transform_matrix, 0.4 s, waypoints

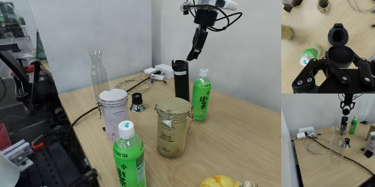R 717 -72 239, -11 17 -98, 81 58 1, 64. Camera 126 -414 394, 58 68 -44, 74 -67 -5
matrix: -0.573 0.811 -0.114 0.717 0.793 0.584 0.173 -0.072 0.207 0.008 -0.978 0.239; gripper: 0.064

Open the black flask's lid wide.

matrix: -0.575 0.809 -0.126 0.729 0.786 0.588 0.191 -0.084 0.228 0.011 -0.974 0.228; gripper: 0.024
